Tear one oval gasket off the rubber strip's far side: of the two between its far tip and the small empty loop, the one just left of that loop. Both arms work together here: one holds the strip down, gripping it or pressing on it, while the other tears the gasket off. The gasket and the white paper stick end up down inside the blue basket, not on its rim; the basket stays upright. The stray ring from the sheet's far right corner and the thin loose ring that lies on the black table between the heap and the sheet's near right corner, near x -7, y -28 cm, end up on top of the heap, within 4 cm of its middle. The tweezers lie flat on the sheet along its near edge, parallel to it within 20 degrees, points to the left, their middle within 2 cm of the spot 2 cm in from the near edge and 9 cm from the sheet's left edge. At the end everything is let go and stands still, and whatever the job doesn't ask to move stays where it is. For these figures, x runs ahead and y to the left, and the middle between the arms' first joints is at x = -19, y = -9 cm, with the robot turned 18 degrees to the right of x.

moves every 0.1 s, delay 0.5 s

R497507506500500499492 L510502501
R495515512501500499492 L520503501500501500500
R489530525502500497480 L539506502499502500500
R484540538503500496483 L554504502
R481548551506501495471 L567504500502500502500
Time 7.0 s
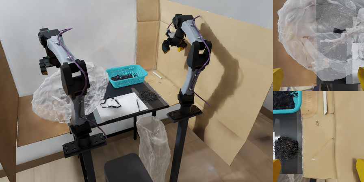C533 R557627563483590541593501537093 L396627496482588544591498542093

R480553560508503495479 L570506499502498502500
R481554564510503495479 L568511500502495502500
R481552566511503495489 L565515502502493502500
R483551567512503495491 L562520503502491501500
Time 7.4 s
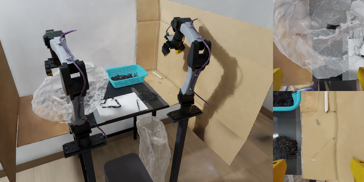C533 R556634565484591538592500538074 L404630497486590541593497537093

R484551566512503495500 L559522505503490501500
R487547561512503496500 L552525508503490501500
R488543556511503496500 L548526509503491501500
R490534548511502497500 L538521509504491501500
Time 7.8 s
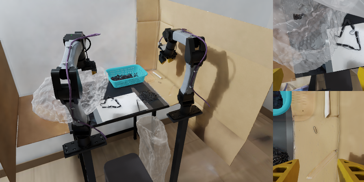C533 R550655579491593536592494539042 L431634498490591541597499525093

R490528541510501497500 L532516509504492501500
R492518533509501498500 L522511508504493501500
R493512527507501498500 L515509506503494502500
R494503520506500499500 L506504504503495502500
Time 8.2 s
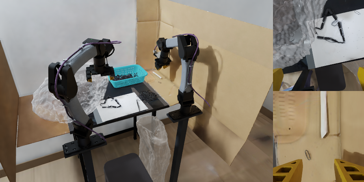C533 R547675595497592540592487538036 L454643498491592539597500523093

R494498515506500499500 L501501503503496502500
R494493513506500499500 L497499502503497502500
R495493512505500499500 L497499502503498503500
R495494510504500499500 L497500501502498503500
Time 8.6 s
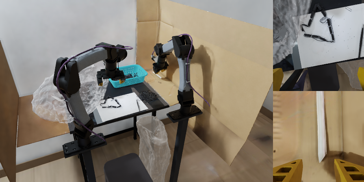C533 R545686604500590543592483536036 L466649499490592539597500526093

R495494510504500500500 L496500501502498503500
R496494509504500500500 L497500500501499503500
R497495507 L497501500
R499498504 L498501499
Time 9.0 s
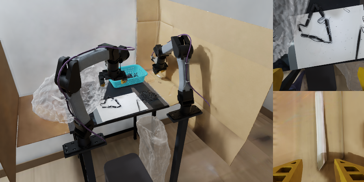C533 R545688606501589545592482535036 L468649500490591539596499528093

R499499502 L498501499
hold
hold
hold
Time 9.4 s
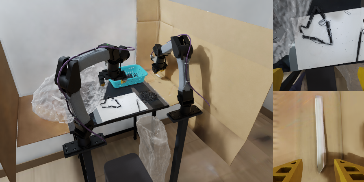C533 R544687608501588547592480535036 L467649500488590541596500529093

hold
hold
hold
R501505506
